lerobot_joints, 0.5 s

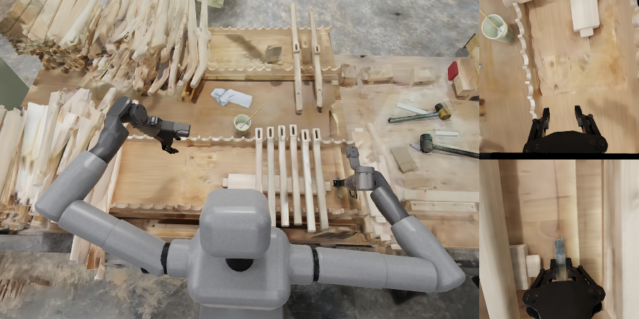R joints 93 93 -102 -116 126 56 -41, 376 -396 22, 35 1 -94, 1 -100 0, 18. L joints -139 61 131 -93 -41 18 -75, 444 270 183, 16 -35 -92, -98 5 -19, 45. Camera -146 -10 1117, 50 3 -87, 5 -100 -1
{"right_j1.pos": 93.5, "right_j2.pos": 93.4, "right_j3.pos": -101.8, "right_j4.pos": -115.7, "right_j5.pos": 126.0, "right_j6.pos": 55.7, "right_j7.pos": -41.5, "right_grip.pos": 25, "left_j1.pos": -138.5, "left_j2.pos": 60.7, "left_j3.pos": 130.9, "left_j4.pos": -92.5, "left_j5.pos": -41.4, "left_j6.pos": 17.7, "left_j7.pos": -75.4, "left_grip.pos": 63}

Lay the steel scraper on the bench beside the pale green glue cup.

{"right_j1.pos": 98.9, "right_j2.pos": 95.5, "right_j3.pos": -95.7, "right_j4.pos": -117.6, "right_j5.pos": 127.6, "right_j6.pos": 60.9, "right_j7.pos": -41.4, "right_grip.pos": 0, "left_j1.pos": -138.5, "left_j2.pos": 60.7, "left_j3.pos": 130.9, "left_j4.pos": -92.5, "left_j5.pos": -41.4, "left_j6.pos": 17.7, "left_j7.pos": -75.4, "left_grip.pos": 61}
